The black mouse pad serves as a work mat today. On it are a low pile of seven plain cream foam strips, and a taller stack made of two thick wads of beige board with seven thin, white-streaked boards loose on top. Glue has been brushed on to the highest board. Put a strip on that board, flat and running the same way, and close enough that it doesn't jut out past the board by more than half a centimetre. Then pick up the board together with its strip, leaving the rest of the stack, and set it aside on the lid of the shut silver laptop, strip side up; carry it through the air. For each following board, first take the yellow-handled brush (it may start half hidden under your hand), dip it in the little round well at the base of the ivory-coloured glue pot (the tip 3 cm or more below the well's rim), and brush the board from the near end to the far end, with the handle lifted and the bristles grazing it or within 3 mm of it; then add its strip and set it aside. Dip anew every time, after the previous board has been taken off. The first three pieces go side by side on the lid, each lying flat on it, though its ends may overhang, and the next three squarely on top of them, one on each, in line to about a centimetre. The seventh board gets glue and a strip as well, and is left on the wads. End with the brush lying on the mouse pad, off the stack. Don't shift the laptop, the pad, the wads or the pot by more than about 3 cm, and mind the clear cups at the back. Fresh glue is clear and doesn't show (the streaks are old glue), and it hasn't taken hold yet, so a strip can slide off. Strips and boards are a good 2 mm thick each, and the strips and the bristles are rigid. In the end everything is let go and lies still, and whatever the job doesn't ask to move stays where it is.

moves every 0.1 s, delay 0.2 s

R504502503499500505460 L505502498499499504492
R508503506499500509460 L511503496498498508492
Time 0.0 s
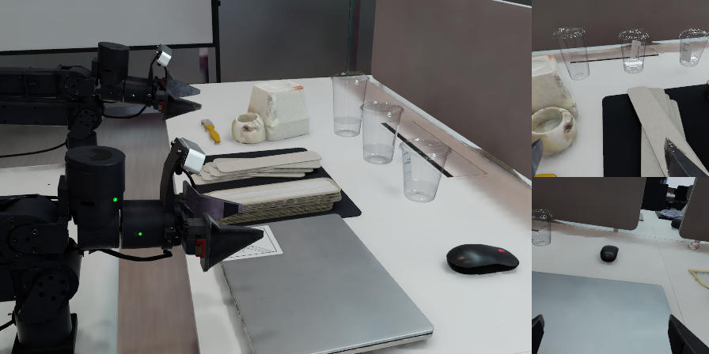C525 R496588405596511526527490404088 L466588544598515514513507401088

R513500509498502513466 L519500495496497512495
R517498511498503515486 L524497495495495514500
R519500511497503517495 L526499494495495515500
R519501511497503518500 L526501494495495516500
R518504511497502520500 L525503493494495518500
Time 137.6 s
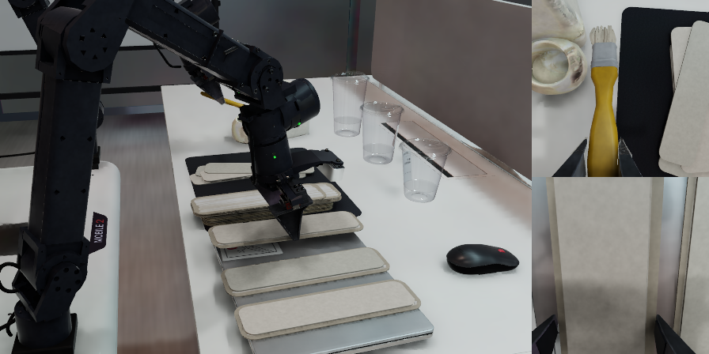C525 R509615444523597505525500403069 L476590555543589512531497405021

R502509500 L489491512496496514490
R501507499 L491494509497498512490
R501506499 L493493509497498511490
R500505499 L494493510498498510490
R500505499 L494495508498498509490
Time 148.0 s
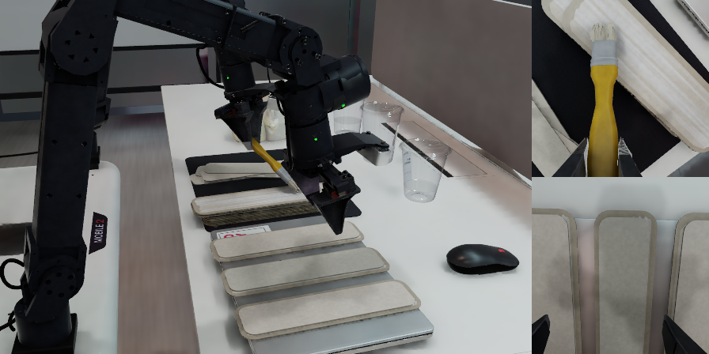C525 R522601428523597505526499403080 L496598496523597489449502414021

L509498502
L506499501
L506498500
L506498499
L505498499
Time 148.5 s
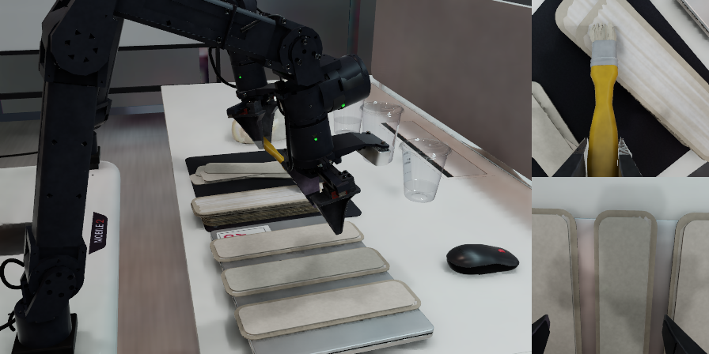C525 R522601428523597505526499403080 L501598497522597488449502414021

L504499500
L503499500
L501498499
L500498498
L499498498
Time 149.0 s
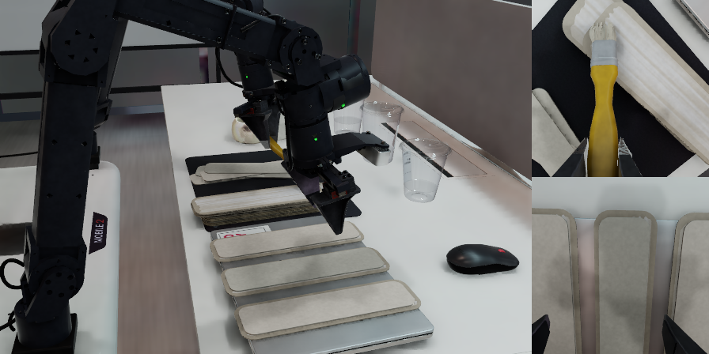C525 R522601428523597505526499403080 L503598498522597488448502414021

L499498498
L499498498
L499499498
hold
hold
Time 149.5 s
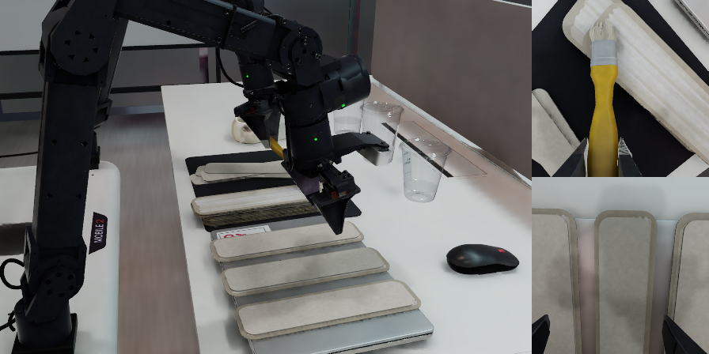C525 R522601428523597505526499403080 L503598497522597488448501415021

hold
hold
hold
L499491501
L499483503500499499490
L496487515499494494490
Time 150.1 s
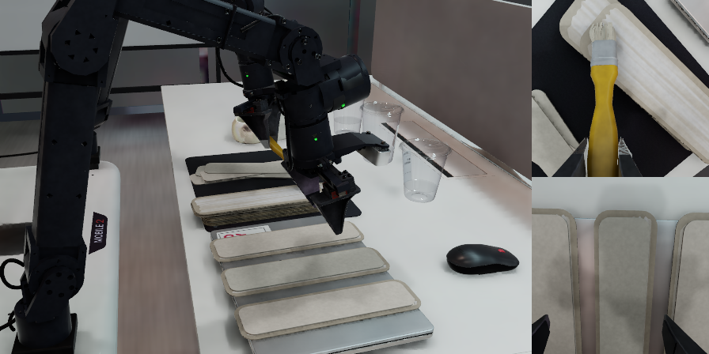C525 R522601428523597505526499403080 L503597497521597487448500415021

L492494527498489490490
L493502534497486486490
L497507533497485484490
L498510532497485484490
L498509532497485483490
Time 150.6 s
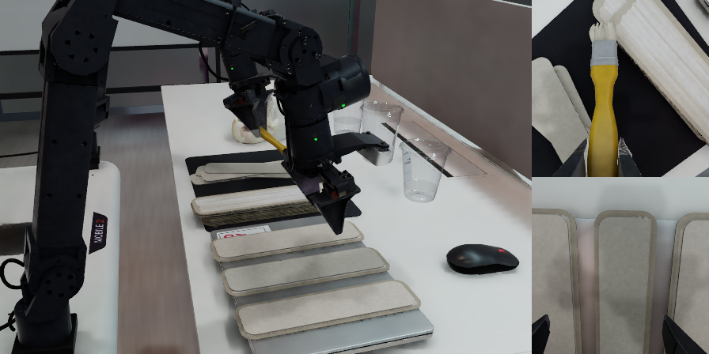C525 R522601428523597505526499403080 L497597509535593489460504408021

L498509533497485483490
L499508533496485483490
L499508533496485483490
L498508533497485483490
L498507533497485483490
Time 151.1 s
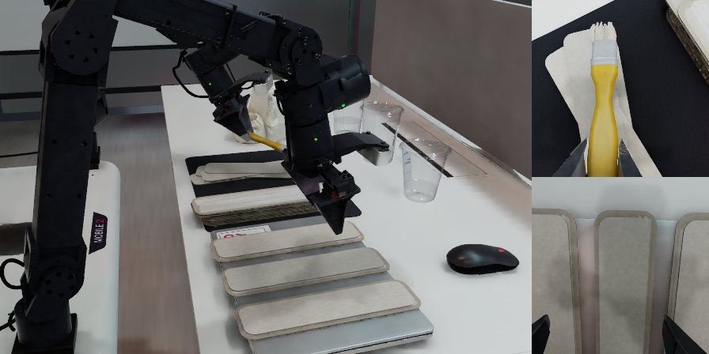C525 R522601428523597505526499403080 L492604524556583495483506402021

L498507534497485483490
L498509533497486483490
L498511532497486483490
L499514525498489486490
L502517519498492488490
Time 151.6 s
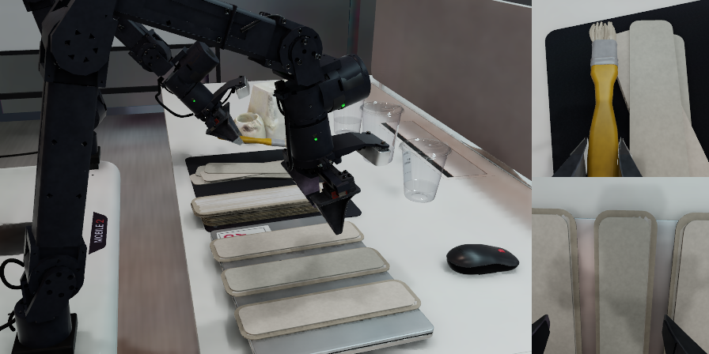C525 R522601428523597505526499403080 L487612540572569507507503400021

L503517512499495491490
L504514507499497493490
L506509503499498494490
L504508501500499495490
L503503501500499496490
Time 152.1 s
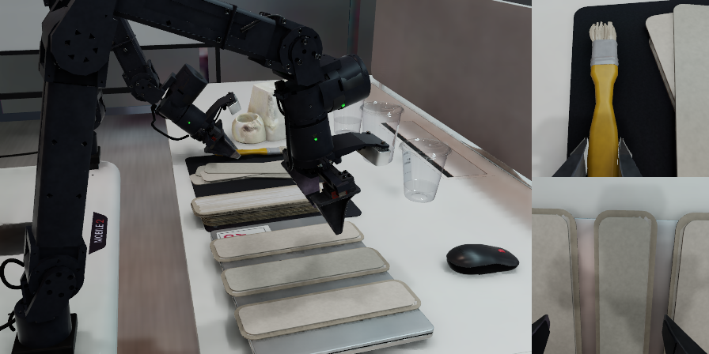C525 R522601428523597505526499403080 L486622545577563512514501401021

L500502501
L498502500
L497502500
L497503501500499501514
L497503501500499501512
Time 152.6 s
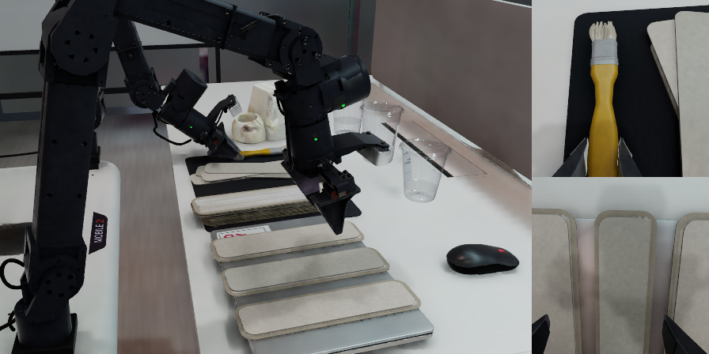C525 R522601428523597505526499403080 L488622545579560512514501401021

L498502500500499501510
L498502499
L498503498
L498502498
L498495498
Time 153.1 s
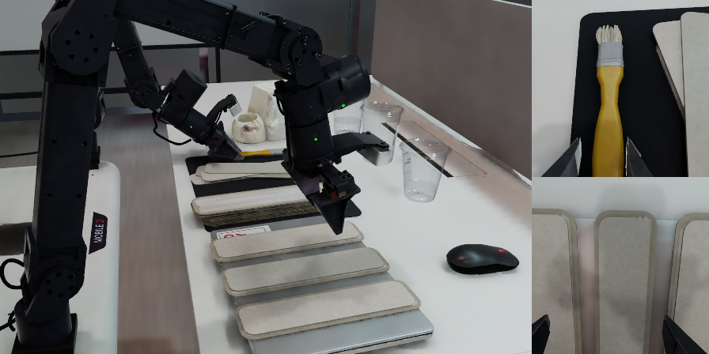C525 R522601428523597505526499403080 L488622546579559514516501401032

L498489498
L503479496500501503507
L510470494500502505507
L513477489500502511500
L513489485500503517500
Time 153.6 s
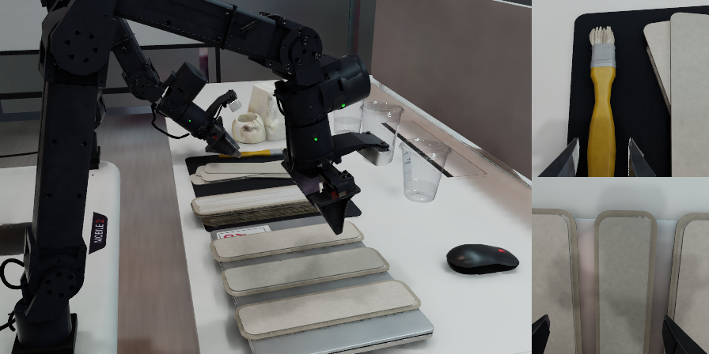C525 R522601428523597505526499403080 L488616544577563511513501401039

L512495483500503519500
L513495484501502519500
L513495484501502518500
L513495484501503518500
L508496492501501511500
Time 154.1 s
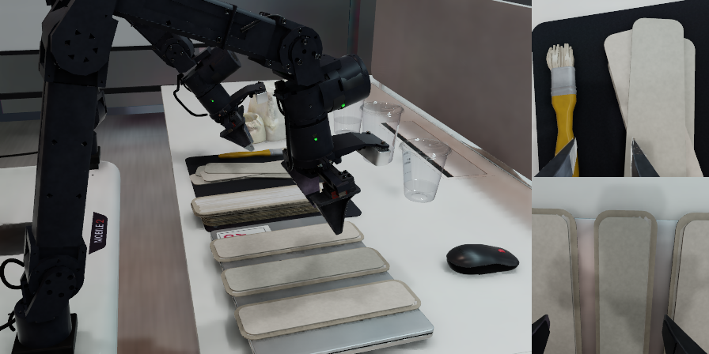C525 R522601428523597505526499403080 L495612534555583504505501400039

L507496493500501509500
L509495492500501509500
L511494489500502509500
L507495493500501506500
L505496496500501505500
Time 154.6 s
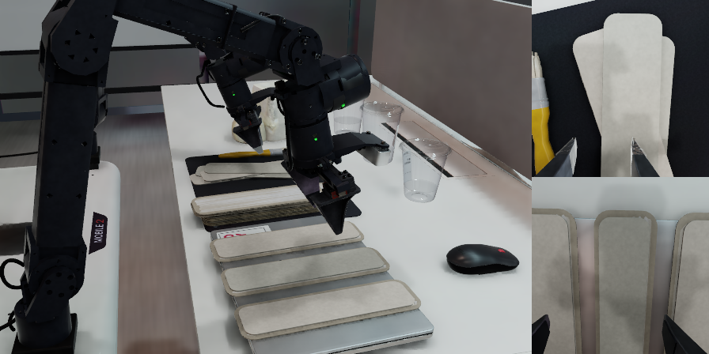C525 R522601428523597505526499403080 L499612529538593501501501400039

L507495496500500504500
L508495495500501504500
L507495495500501504500
L507495496501501504500
L507495496501501503500
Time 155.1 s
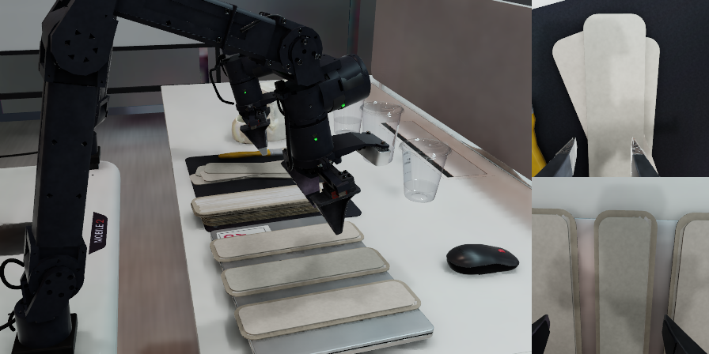C525 R522601428523597505526499403080 L501612526528596500499500400039

L505496499
L504496501
L504496502
L505495502
L505495501
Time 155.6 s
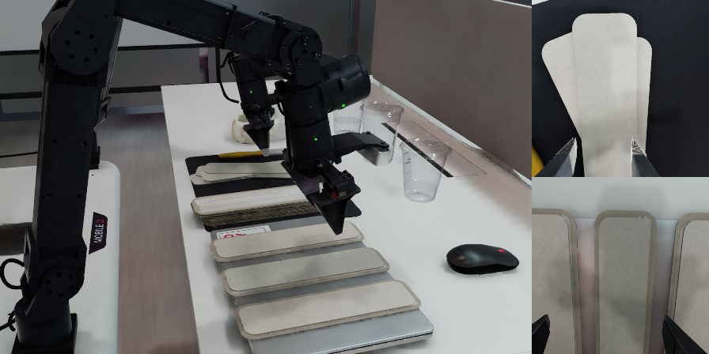C525 R522601428523597505526499403080 L501611525524597500497500400039

L505496501
L504497502
L503498502
L502498501
L502498501
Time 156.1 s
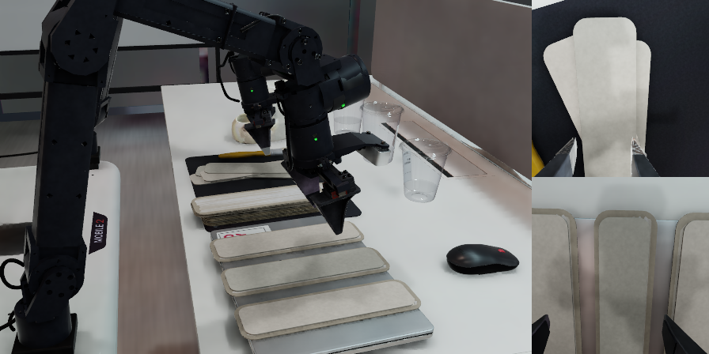C525 R522601428523597505526499403080 L502611525525597500497500400039

L501499501
hold
hold
hold
hold
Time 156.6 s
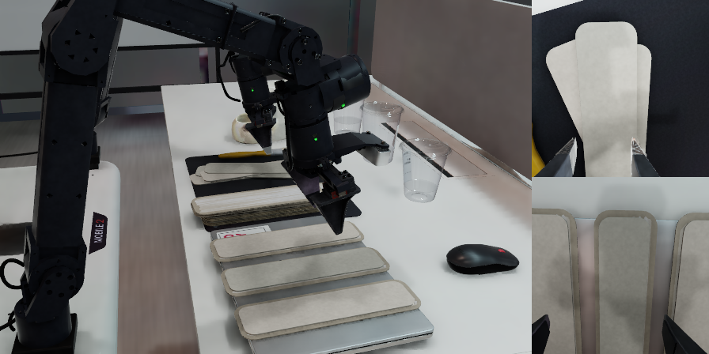C525 R522601428523597505526499403080 L503610525525597500497501400039

L497505500
L494510500
L492514500500499500500
L493514500
L496510499
L497508499
L497507499
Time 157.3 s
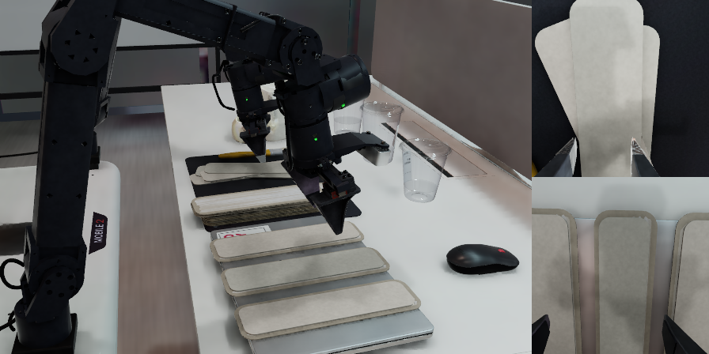C525 R522601428523597505526499403080 L499616526525597501498501400039

L497507499
L498507499
L499507499
L499506499
L500506499
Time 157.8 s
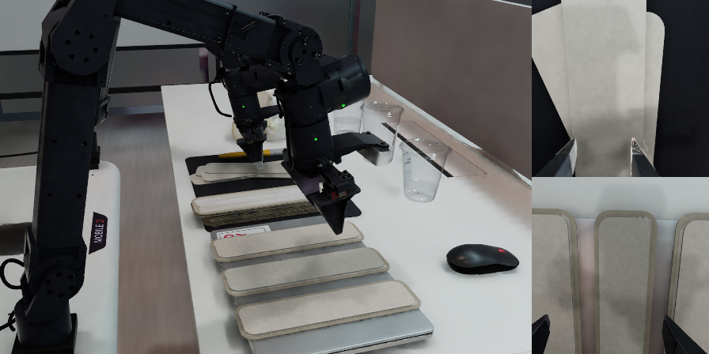C525 R522601428523597505526499403080 L498619525526597500498501400039

L500507499
L499506499
L498505499
L499503499
L499503499
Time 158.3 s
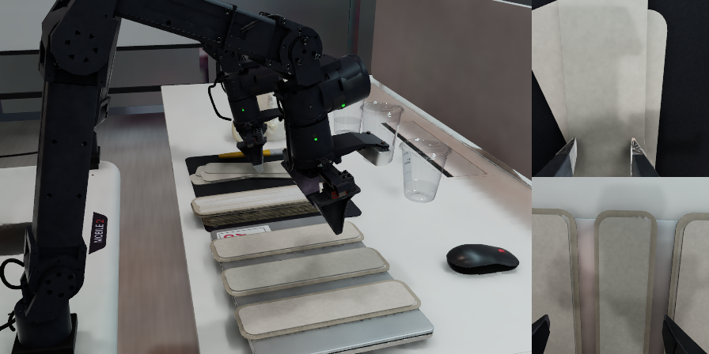C525 R522601428523597505526499403080 L498620525526596500498501400039

L499503499
L499503499
L499503499
L499502499
L499502499
L499502499
L499502499
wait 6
L499499499
L499497499
L499497499
L499498499
L499498499499500500534
L499498499499500500534
L499498499499500501520
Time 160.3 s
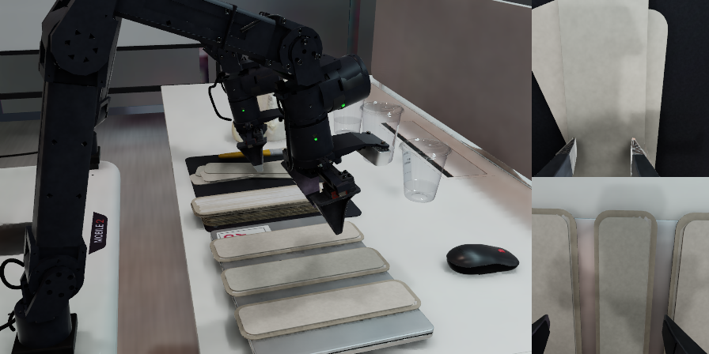C525 R522601428523597505526499403080 L498620525526596501499501400052

L499498499
L500497501
L501497501
L501497501
L501498501
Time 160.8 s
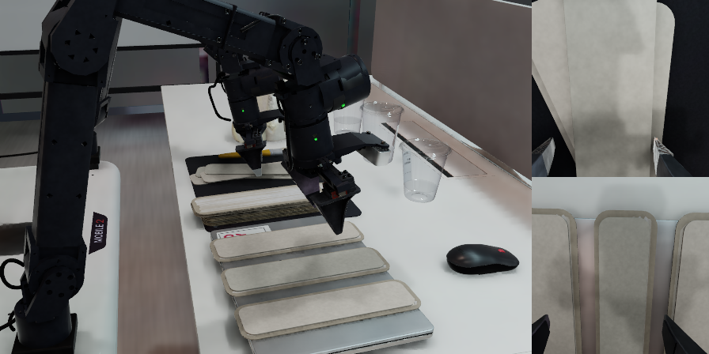C525 R522601428523597505526499403080 L498620525525597500499500400072

L501498501
L501499501
L501501500
L500502500
L500503500
L501503500
L500503500
L500503501
L500503501
L500502500
L500502500
L500502501500500500480
L500502501500500500480
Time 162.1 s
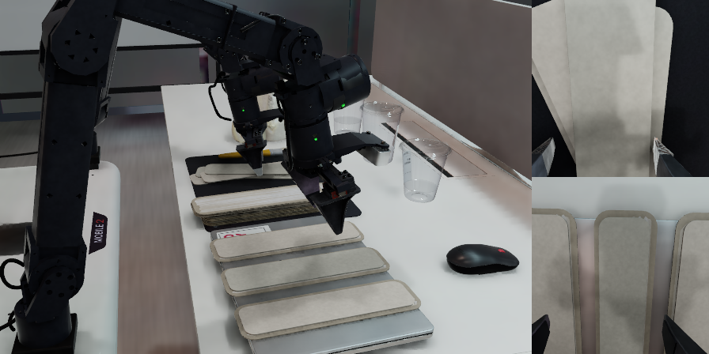C525 R522601428523597505526499403080 L498621525526597500499500400072

L500502500500500500489
hold
hold
hold
L500501500500500500507
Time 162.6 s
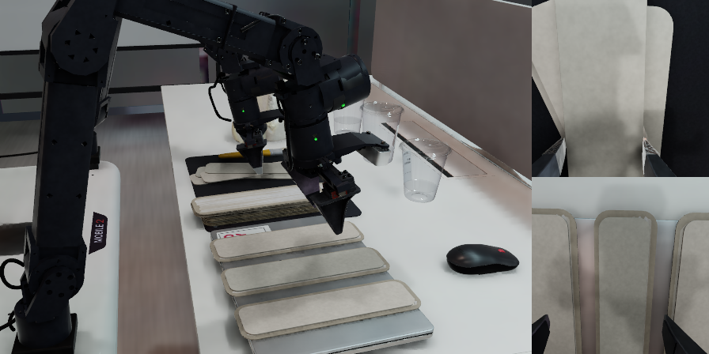C525 R522601428523597505526499403080 L498621525526597500499500400055

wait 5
L500496500
L500492500
L499483499
L499474498
L499467492500497500500
L497466486500494500500
L494471479500492500500
L493474477500490500500
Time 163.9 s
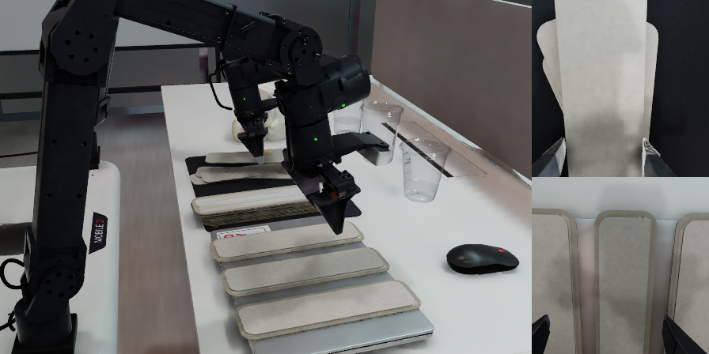C525 R522601428523597505526499403080 L499612522526597500501500400055

L493477474500489500500
L493479475500488500500
L495485485501491500500
L496488488501492501500
L496489488501493501500
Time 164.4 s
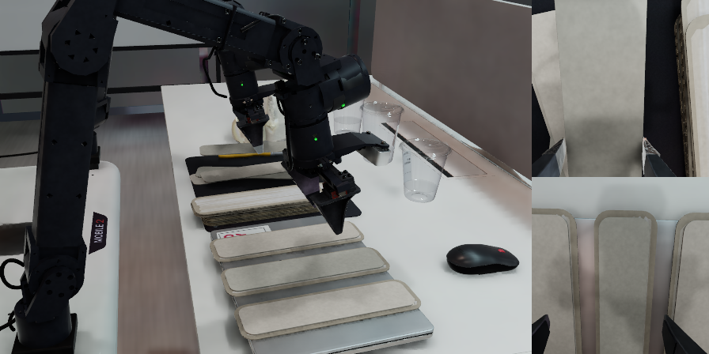C525 R522601428523597505526499403080 L497603509526596503514499401055

L496488487501493500500
L496491493501496500500
L497492496501496500500
L497492496501496500500
L497491494501497500500
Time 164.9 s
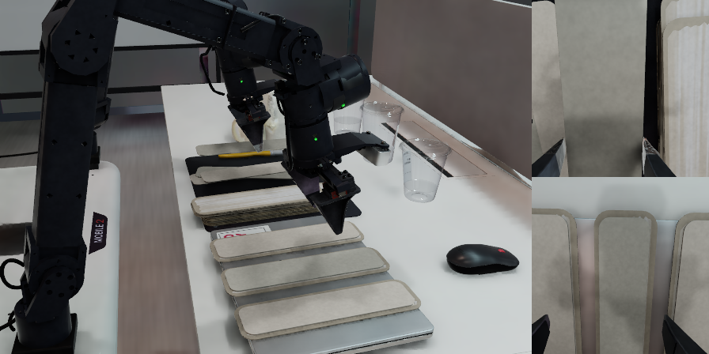C525 R522601428523597505526499403080 L496600504525597505522500403055

L497492495501497500500
L498492496501497500500
L498492496501497500500
L498492495501497500500
L498494498
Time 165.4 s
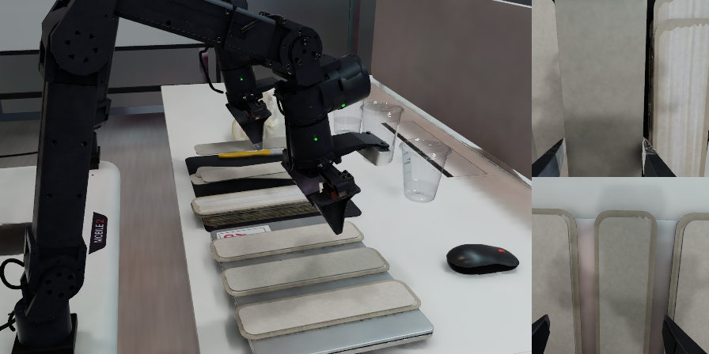C525 R522601428523597505526499403080 L496598501525597506526499404055

L498495501
L498496503
L499495502
L499495502
L499496502
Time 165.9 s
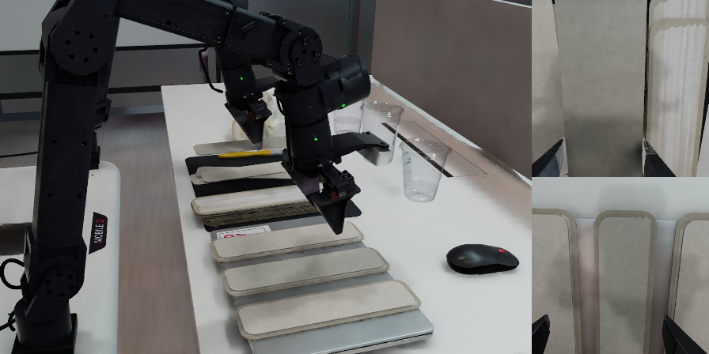C525 R522601428523597505526499403080 L496598500524597507528500404055

L499498501
L500498500
L500498500
hold
hold
hold
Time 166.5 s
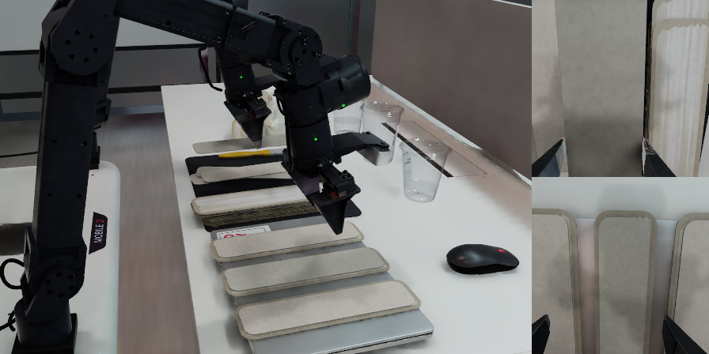C525 R522601428523597505526499403080 L496597500524597508528501404055

hold
L501503493
L501506487
L502513477
L503518471
L504519468
L504519468
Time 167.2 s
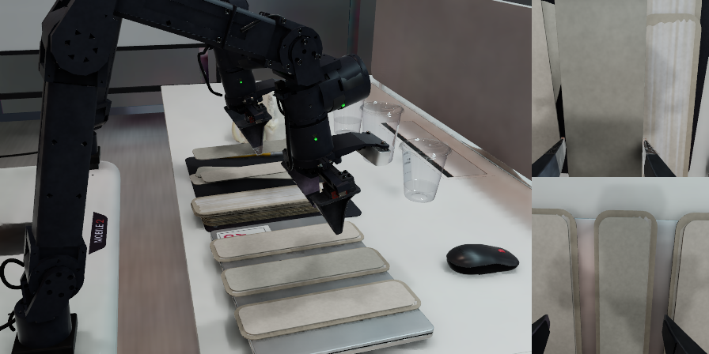C525 R522601428523597505526499403080 L496600493524597508527501404055

L504521473
L504523477
L504523484
L503521489
L502518495
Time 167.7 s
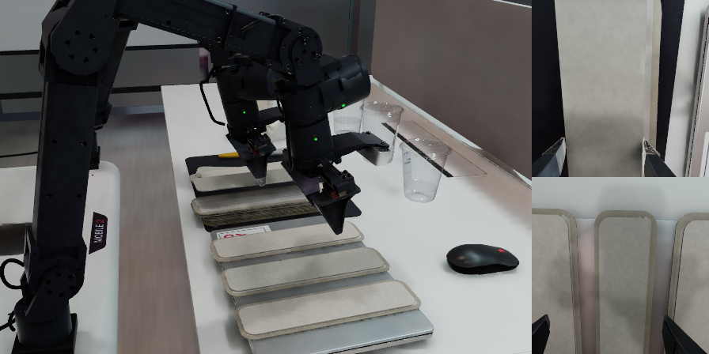C525 R522601428523597505526499403080 L498610481524597508528501404055

L501517498
L501512499
L501507499
L500504500
L500504501
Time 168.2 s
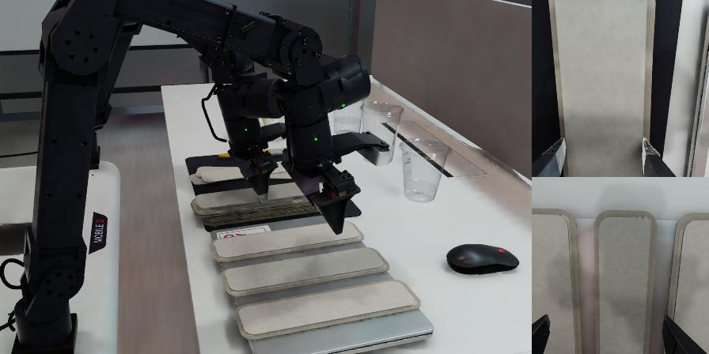C525 R522601428523597505526499403080 L498614479525597507528500404055

L500505501500500500514
L500505500500500500513
L500503500500500500507
hold
hold
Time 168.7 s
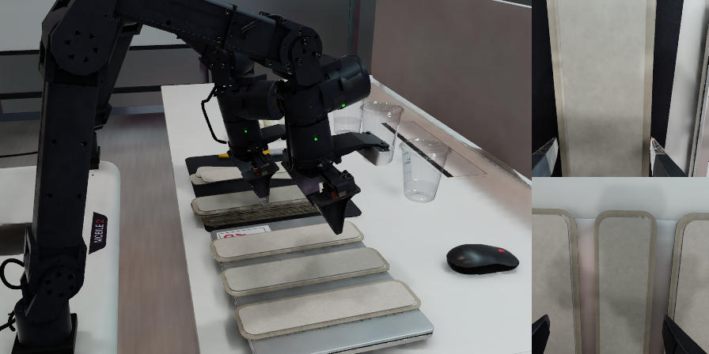C525 R522601428523597505526499403080 L498615479525597507528500404067

hold
L500493501
L500484501
L497476510501500497468
L494473520501500494468
L492482530502501491481
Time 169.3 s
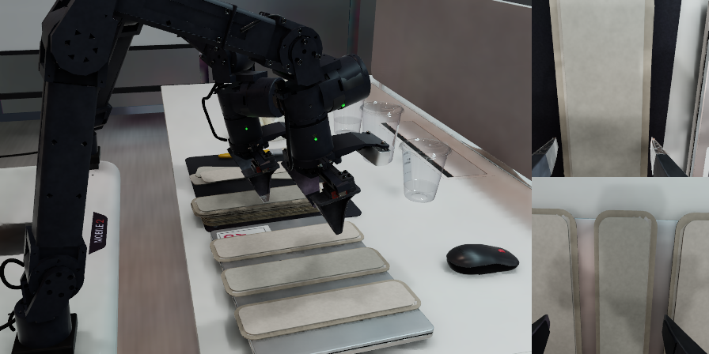C525 R522601428523597505526499403080 L498612480526596508528500404055

L492493533502502490500
R498501507 L494498535502502489500
R495502514 L496497533502502487500
R492503525 L496497533502502486500
R492504530 L496497533502502487500
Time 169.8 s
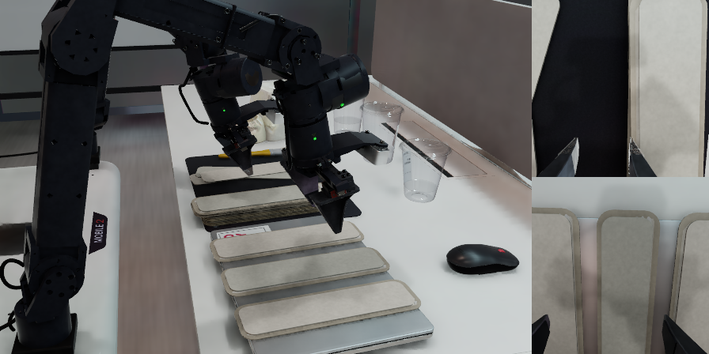C525 R521601430523597506527500404080 L492608496539591511527501404036

R491504533 L496497533502503487500
R491504532 L496497533502503487500
R491504531500501500500 L495497533502502487500
R491504530 L496497533502502487500
R491504531 L496497533502503487500
